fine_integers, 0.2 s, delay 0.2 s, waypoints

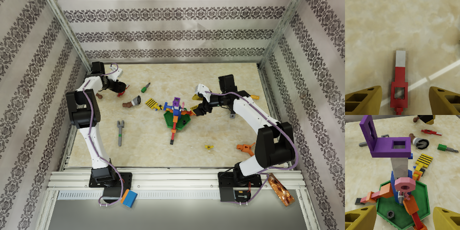R 316 -96 197, 18 85 -50, 97 -23 -3, 57. L 527 323 73, 51 -31 -80, -48 -88 3, 48. Camera -173 -11 966, 49 2 -87, 0 -100 -2
31558,-9645,19744,-17934,-14005,-10052,5653,52739,32287,7334,27299,-6845,8992,4822

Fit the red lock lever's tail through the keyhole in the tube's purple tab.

31508,-9587,19770,-18015,-14005,-10028,5688,53501,32498,7663,27274,-6955,9291,4908
